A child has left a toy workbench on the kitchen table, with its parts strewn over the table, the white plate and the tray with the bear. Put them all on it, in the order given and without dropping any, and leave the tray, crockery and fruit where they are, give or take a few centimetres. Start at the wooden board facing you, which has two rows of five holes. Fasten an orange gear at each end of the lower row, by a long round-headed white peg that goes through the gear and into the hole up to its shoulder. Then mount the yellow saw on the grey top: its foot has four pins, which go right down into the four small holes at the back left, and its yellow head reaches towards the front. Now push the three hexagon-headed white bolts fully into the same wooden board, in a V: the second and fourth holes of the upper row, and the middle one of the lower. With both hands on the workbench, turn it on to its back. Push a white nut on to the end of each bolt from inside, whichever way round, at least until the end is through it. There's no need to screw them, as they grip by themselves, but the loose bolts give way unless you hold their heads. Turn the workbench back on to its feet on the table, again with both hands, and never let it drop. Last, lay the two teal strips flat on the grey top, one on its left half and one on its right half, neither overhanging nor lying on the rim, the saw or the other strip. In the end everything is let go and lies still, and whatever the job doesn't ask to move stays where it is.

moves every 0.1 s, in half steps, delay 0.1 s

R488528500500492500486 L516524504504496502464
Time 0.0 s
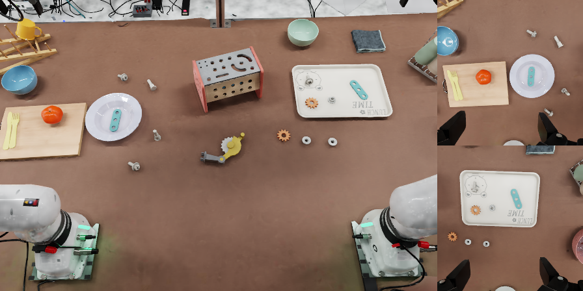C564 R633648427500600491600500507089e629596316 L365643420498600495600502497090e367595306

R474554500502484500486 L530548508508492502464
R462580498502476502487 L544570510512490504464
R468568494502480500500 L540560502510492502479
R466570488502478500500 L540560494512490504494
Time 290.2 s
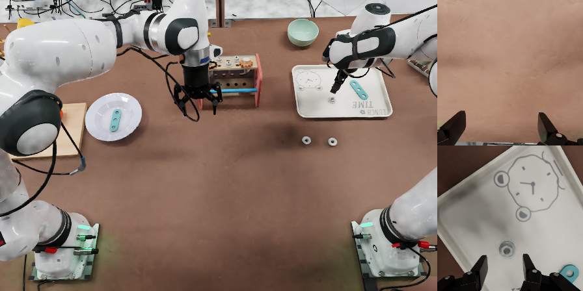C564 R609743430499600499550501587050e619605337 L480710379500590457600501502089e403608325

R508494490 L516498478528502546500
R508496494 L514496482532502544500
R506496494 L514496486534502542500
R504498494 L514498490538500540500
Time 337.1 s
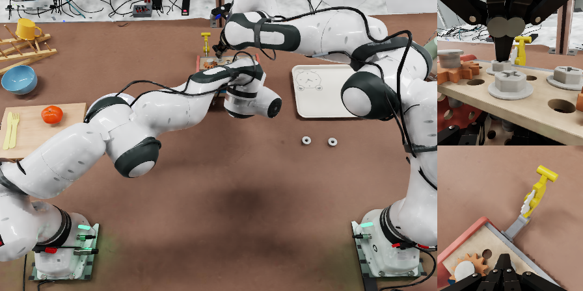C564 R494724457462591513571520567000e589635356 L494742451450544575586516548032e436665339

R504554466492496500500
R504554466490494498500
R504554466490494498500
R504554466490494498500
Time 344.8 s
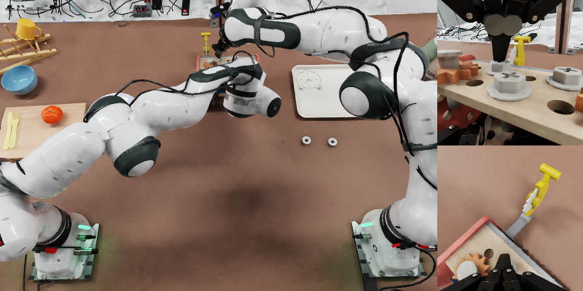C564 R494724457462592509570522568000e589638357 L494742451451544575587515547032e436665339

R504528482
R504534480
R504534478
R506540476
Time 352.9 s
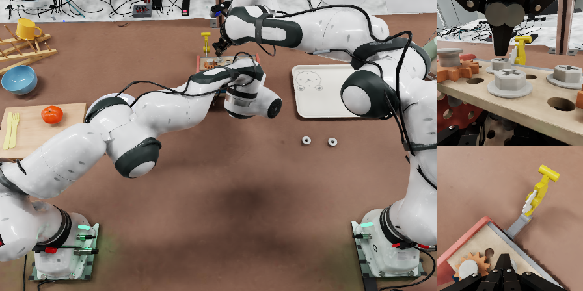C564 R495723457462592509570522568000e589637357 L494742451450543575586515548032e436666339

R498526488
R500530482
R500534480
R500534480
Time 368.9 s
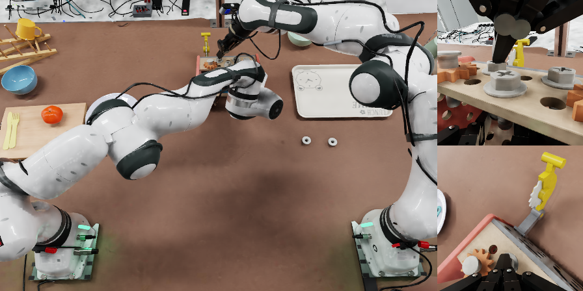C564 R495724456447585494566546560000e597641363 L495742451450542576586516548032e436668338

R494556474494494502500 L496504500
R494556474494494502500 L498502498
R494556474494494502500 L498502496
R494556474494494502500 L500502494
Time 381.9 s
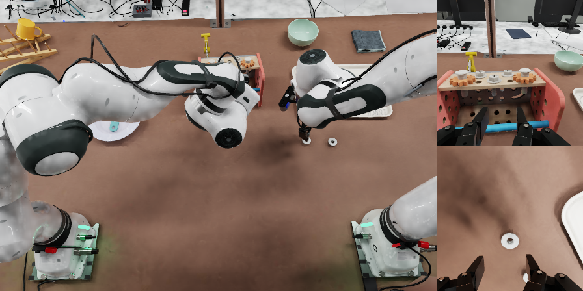C564 R576744382519598489549501587058e615598319 L509715419509548587600496492038e416615321

R494490508
R498492506
R500492506
R502496504
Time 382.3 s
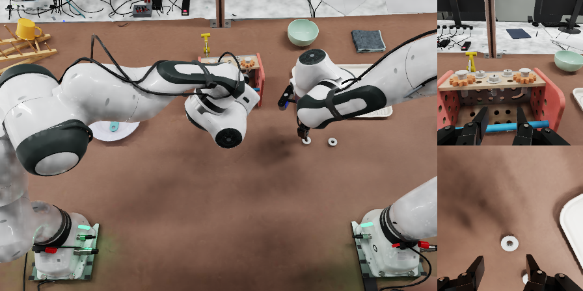C564 R575744383518598490549499587058e615598318 L509715419509548587600496492038e416615321

hold
hold
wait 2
R506528498
R512550496
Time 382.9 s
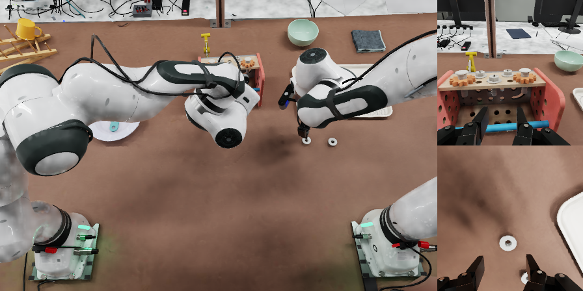C564 R575743383518598491549499587058e616598318 L509715419509548587600496492038e416615321

R512554494
R512564492
R510564494
R506556496
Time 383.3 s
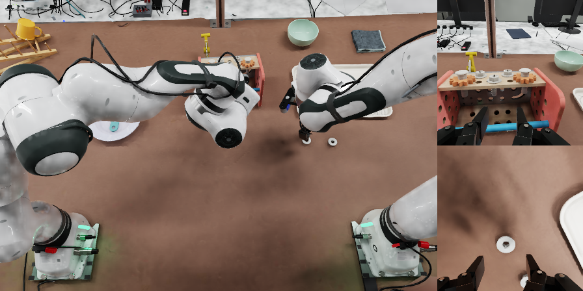C564 R578748383519598491549498587058e615599321 L509715419509548587600496492038e416615321

R504552496
R504546496
R502540494
R502532494
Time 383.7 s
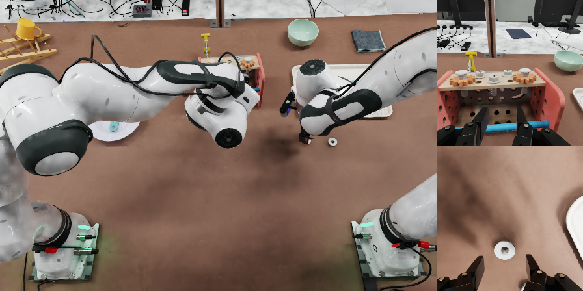C564 R579753383519598491549498587058e614601325 L509715419509548587600496492038e416615321

R502530494
R502530496
R502532496
R502534494
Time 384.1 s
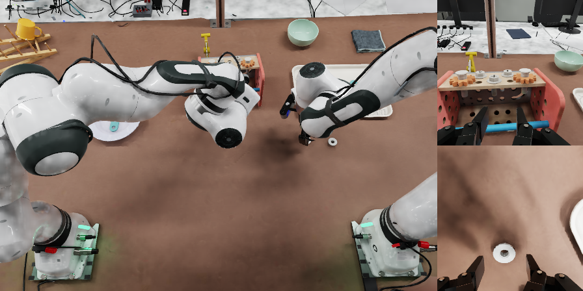C564 R579756382519598491549498587058e613602327 L509715419509548587600496492038e416615321

R500530494
R500524494
R500520494
R498516496
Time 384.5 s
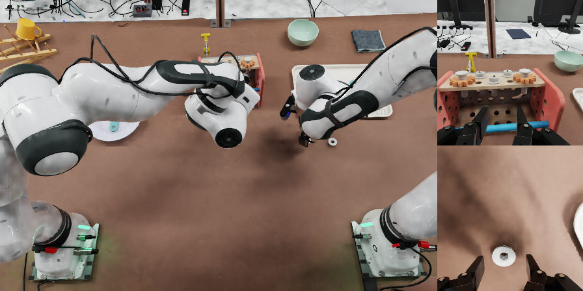C564 R580758382519598491549499587058e613602329 L509715419509548587600496492038e416615321

R498514496
R498514496
R500514496
R500510496
R500506498
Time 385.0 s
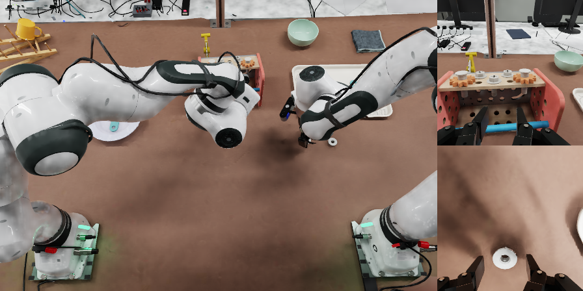C564 R579759382519598491549499587058e612603329 L509715419509548587600496492038e416615321

hold
hold
hold
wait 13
R502498502498500500460
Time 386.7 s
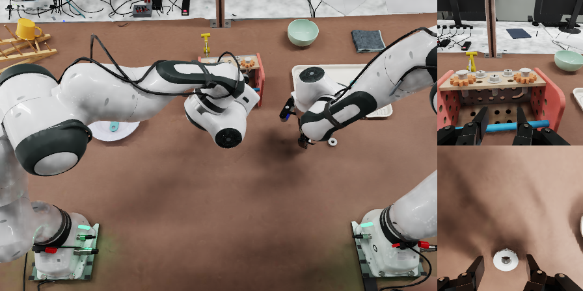C564 R579760382518598490549499587058e612603330 L509715419509549587600496492038e416615321

R502498500498500500460
R502500500498500500460
R502500498498500500460
R502500498498500500468
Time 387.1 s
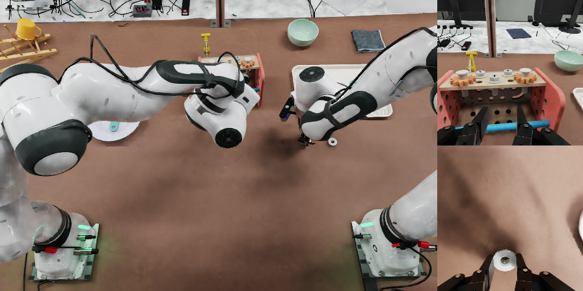C564 R579760382518598491549499587032e612603330 L509715419509549587600496492038e416615321

R502500498498500500468
R502500498498500500468
hold
hold
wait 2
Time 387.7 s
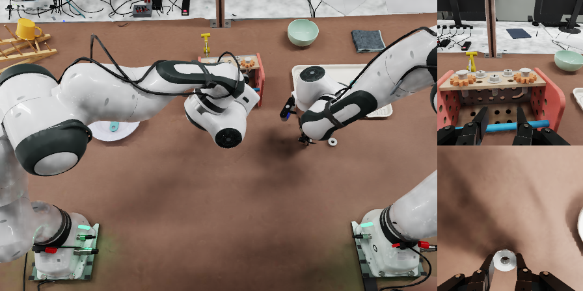C564 R580760382519598490550499587032e612603330 L509715419509549587600496492038e416615321

R496470498 L510490498496496492517
R496440500498500504490 L520478496490492482517
R494416502 L528468496486488476517
R488400512502506518490 L540452498482484468505
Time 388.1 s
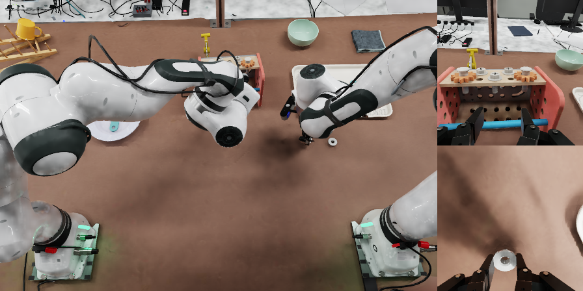C564 R580757382518598489549501587032e613602328 L509715417508551585600492495053e415614321

R482394520502512528490 L550446500480482462500
R478398526502516538490 L556444502478480458500
R480404530502520542490 L558444502476478456500
R480410530502520544490 L558446502476478456500
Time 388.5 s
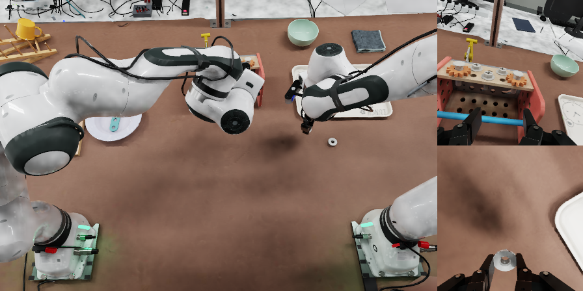C564 R575742386503599488553509584032e618598317 L515707416511559580597475506056e413613321

R480412532500522546490 L558448502474476456500
R480414532500522546490 L558450502474476456500
R478412534500522546490 L560450502474476454500
R474410538500522546490 L560450502476476454500
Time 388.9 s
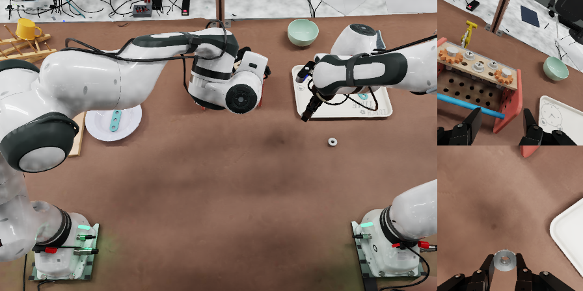C564 R572730390481597488558521579032e621596309 L521700415515566574590460519056e411612322

R472408542500522546490 L558450500476474454500
R472406544500522548490 L558450500474474456500
R472406544500522548490 L558450500474474456500
R472408544498522548490 L558448500474474456500
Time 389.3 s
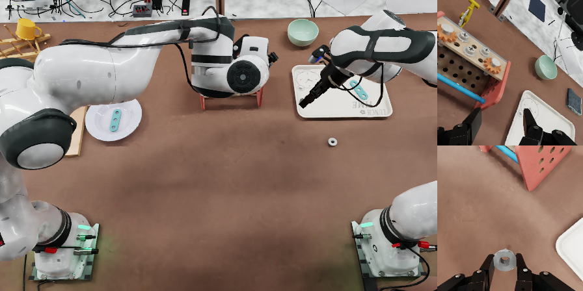C564 R567715396454588491559537572032e625595304 L529691413523572566574443536056e411612323

R474408544498522548490 L558450502474474456500
R474410546498522548490 L560452502472474456500
R474410546498524546490 L560452502472474456500
R476412546498524546490 L560454504472474456500
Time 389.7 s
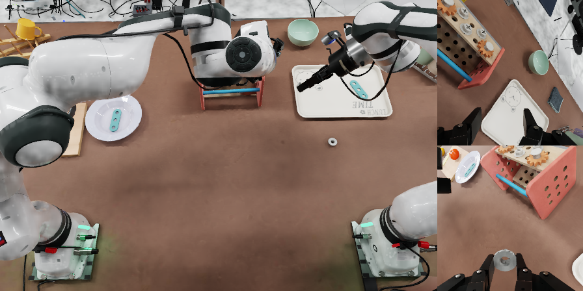C564 R562703401435576496555551567032e627594302 L535683412530574560559436550056e410612324

R476412546498524546490 L562456504472474456500
R476412546496522548490 L564458504472474456500
R478412546496522548490 L566458506470474456500
R478414548496522546490 L568460506470474454500
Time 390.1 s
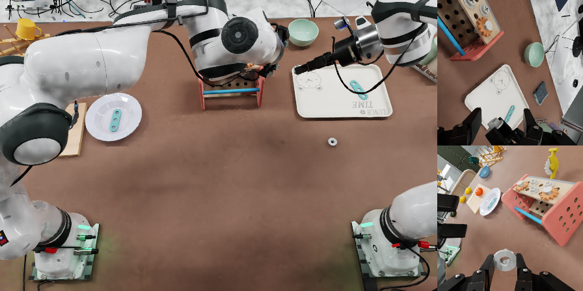C564 R557687408416555504546565560032e629594301 L542673410541574553535433566056e410612325

R478416548496524546490 L568460508470474454500
R486446536496518532490 L554478510478480468500
R494474522496512518490 L540494512486486480500
R500496512496506506490 L528506514490492490500
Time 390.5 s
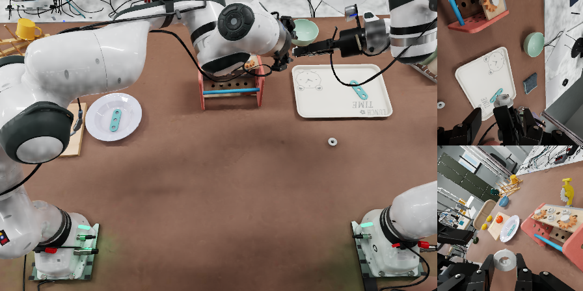C564 R554675413408536511536574557032e630594301 L548666409549572550517436575056e410613325

R500504508496506502490 L524510512492494492500
R500506508496504502490 L522512512494496494500
R502506508496504502490 L520510512496496496500
R502508508 L518510512
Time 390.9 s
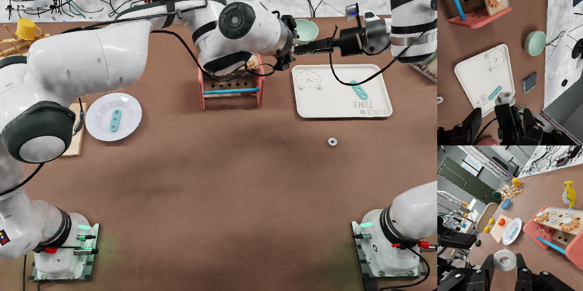C564 R553673414407534512535575556032e630594301 L550666409550571549513438577056e411614326

R502510506 L514506510
R500512506 L506502508
R500512504
R500512504 L496496500
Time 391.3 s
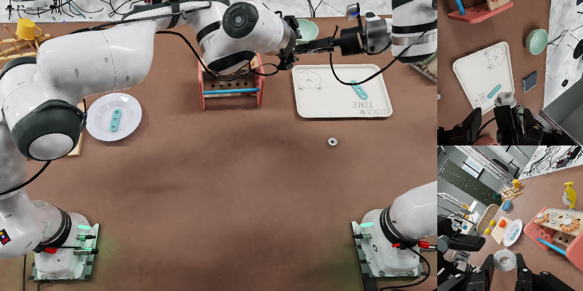C564 R554673414406533513534576555032e630594301 L553667411551571548511439578056e413616328

R500508504 L494496498
R500504502 L492498496
L492500498
L492498498
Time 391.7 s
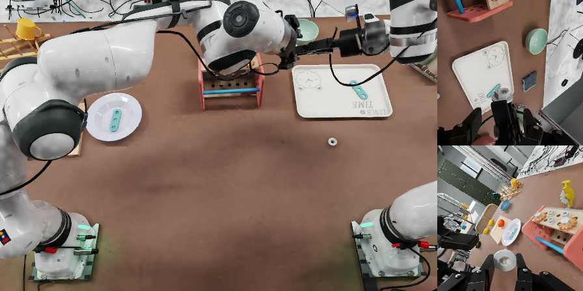C564 R554675415407534513535576554032e630594302 L553667411551571548511439578056e413616328

L494498498
L494498498
L494498498
L494498496
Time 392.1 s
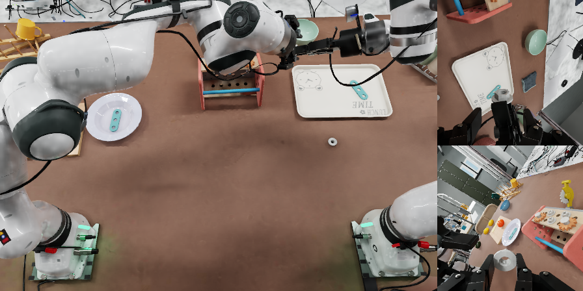C564 R554675415407534513535576554032e630594302 L552667411551571549512438578056e413616328

L496498496
L496500496
L496502496
L498504496
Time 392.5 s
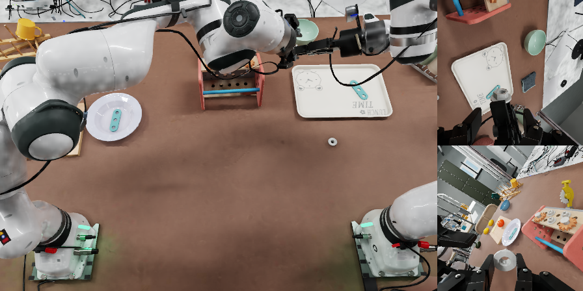C564 R554675415407534513535576554032e630594302 L552666411551571549512438578056e413616328

L498506496
L498504498
hold
hold
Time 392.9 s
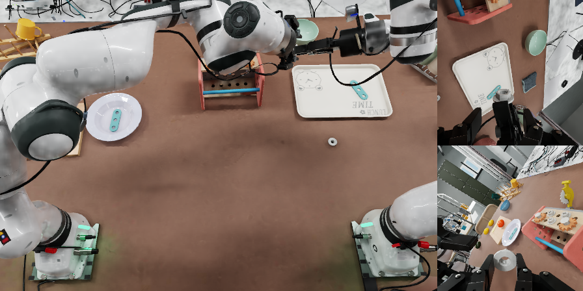C564 R554675415407534513535576554032e630594302 L552667411550571549512438578056e413616328

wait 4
L502510506498498500500
L502518510498496502500
L508524516
L514528518
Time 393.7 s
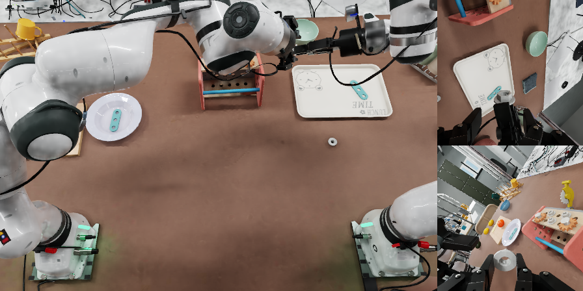C564 R554675415407534513535576554032e630594302 L552667411550572549511439578056e413616328

L522530520
L526528520
L530522522e538534504
L534516524e540534502
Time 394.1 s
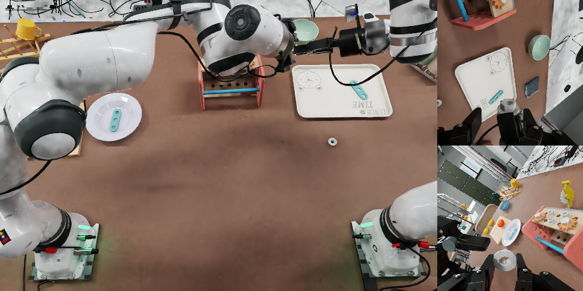C564 R554675415407534513535576554032e630594302 L551672412548573549512440579056e414617329

L538512520
L542514514
L542512512
L538508512
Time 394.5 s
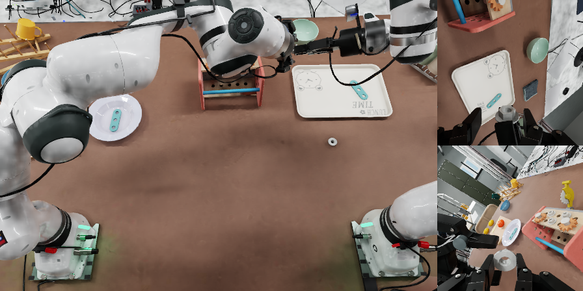C564 R554674415407534513535576554032e630594302 L551674414546573550511439578056e416618328

L536504512498502496500
L532502510
L532502508
L530502506
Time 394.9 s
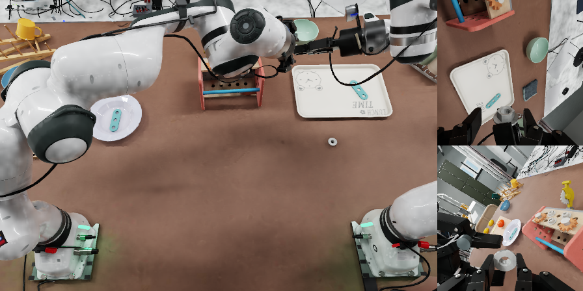C564 R554674415407534513535576554032e630594302 L552674415547573551511439578056e417620328

L530502504498504496500
L526500504
L522494506
L514486508
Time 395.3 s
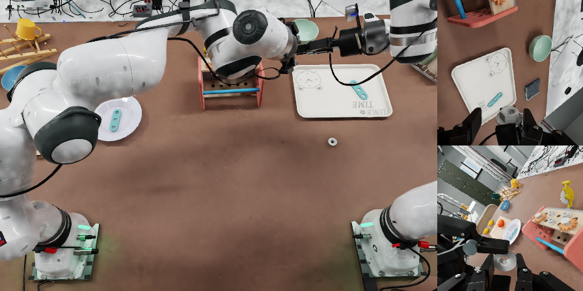C564 R554674415407534513535576554032e630594302 L554676415547573549511440579056e419621329

L506484506
L500486502
L498492500
L496498498
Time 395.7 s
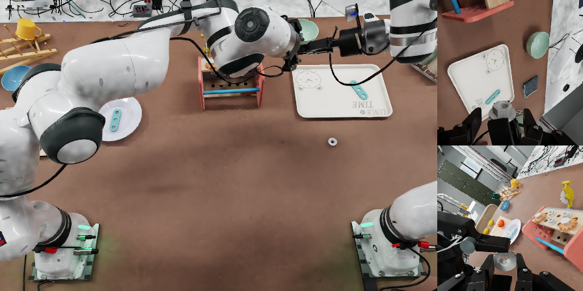C564 R554674415407534513535576554032e630594302 L556675416549572549511439579056e420623330

L496500496
L496502496
L496502496
L496502496
L496502496
L494502498
L494502496
L494502498
L494502498
L494500498
L494498498
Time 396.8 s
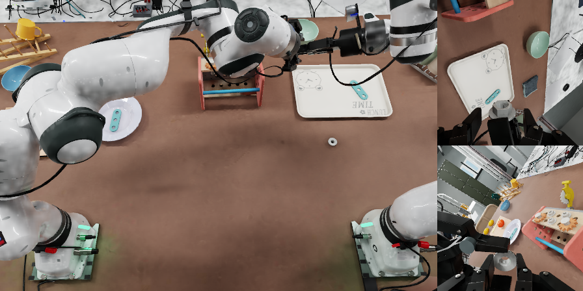C564 R554675415407534513535576554032e630594302 L556675416549572549511439578056e420623330

L496498498
L496498500
hold
hold
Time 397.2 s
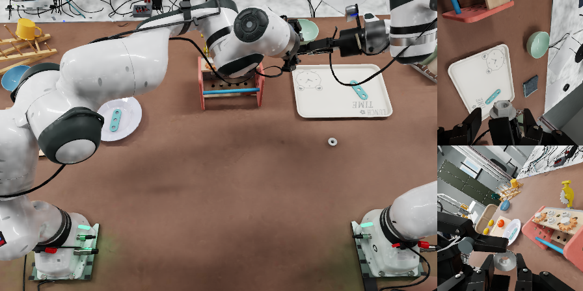C564 R554675415407534513535576554032e630594302 L556675415549572549511439578056e419622329

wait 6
L502498500
L504498500
L504498500
L504498500
L504498500500500500460
L504498500500500500460
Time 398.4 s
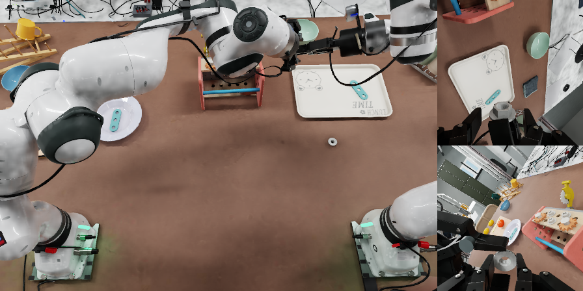C564 R554675415407534513535576554032e630594302 L556675416549572549511439579056e419622329

L504498500500500500460
L504498500500500500460
L504498498500500500468
L504498500500500500468
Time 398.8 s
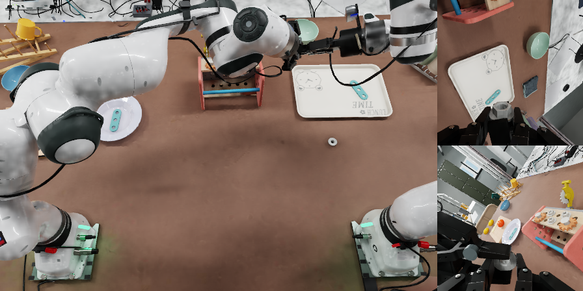C564 R554675415407534513535576554032e630594302 L556675416549572549511439579032e419622329

L504498500500500500468
L504498500
L504498498
L504500498
hold
R500500500500500500524
R500502500500500500524
R500502500500500500524
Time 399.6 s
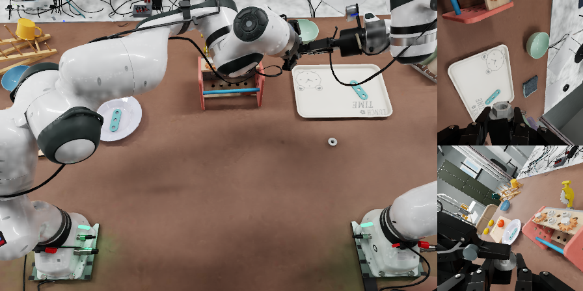C564 R554674415407534513535576554032e630594302 L556674416549572549511439579032e419622329

R500502502500500500517
R500500502500500500505 L500502504
L498504506
L498502508
